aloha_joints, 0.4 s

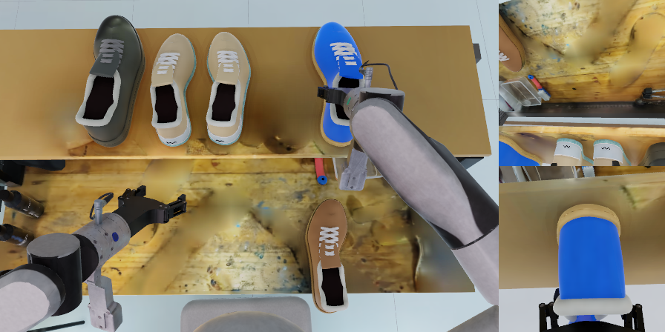R joints 147 33 -126 -82 1 -43 63, 541 -195 351, 58 -3 -82, 7 100 1, 68. L joints -151 64 100 -121 -15 -38 -76, 338 142 365, 55 -32 -77, 27 94 -20, 69. Camera 151 -7 1118, 31 -1 -95, -1 -100 0
[-2.640, 1.121, 1.754, -2.109, -0.256, -0.671, -1.325, 1.00, 2.564, 0.577, -2.201, -1.425, 0.021, -0.756, 1.106, 0.99]

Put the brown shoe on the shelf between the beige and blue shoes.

[-2.640, 1.121, 1.754, -2.109, -0.256, -0.671, -1.325, 1.00, 2.571, 0.561, -2.199, -1.389, 0.050, -0.783, 1.125, 1.00]
